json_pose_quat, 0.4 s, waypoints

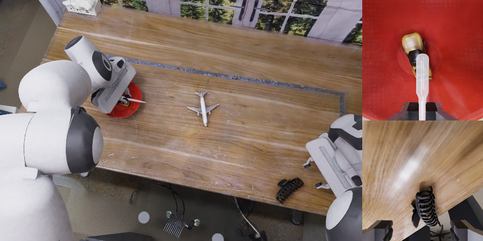R 403 -391 89, -32 48 -82, -82 -57 -2, 59. L 571 298 66, -17 -47 -86, 96 -26 -5, 6. Camera 166 11 1022, 35 7 -94, 19 -98 0
{"right": {"position": [0.403, -0.391, 0.089], "rotation": [0.148, -0.847, 0.439, 0.263], "gripper": 0.059}, "left": {"position": [0.571, 0.298, 0.066], "rotation": [0.140, 0.764, 0.591, -0.220], "gripper": 0.006}}

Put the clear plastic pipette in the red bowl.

{"right": {"position": [0.400, -0.395, 0.087], "rotation": [0.138, -0.848, 0.435, 0.269], "gripper": 0.060}, "left": {"position": [0.585, 0.298, 0.047], "rotation": [0.164, 0.763, 0.588, -0.213], "gripper": 0.004}}
